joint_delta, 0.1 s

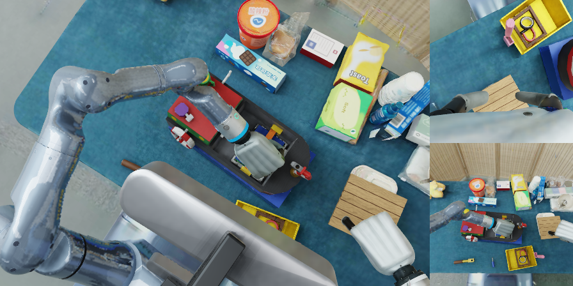R joints 56 -38 -21 -85 -122 73 22, 343 -277 240, -16 6 -99, 36 93 0, 37, tips -16 99 120, -28 132 136, -31 81 85, -49 78 81, -63 79 64. L joints -86 -79 -7 -58 155 53 -26, 392 0 144, 13 11 -99, -40 -90 -16, 22, tips 14 100 116, 36 122 134, 29 80 71, 47 78 67, 63 84 55. Camera 216 14 1083, 14 10 -99, 58 -82 0

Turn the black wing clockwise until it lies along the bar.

R500500500500500500500505t500501499i500499500r500500500 L477524511461481437457506t500500500i500499500
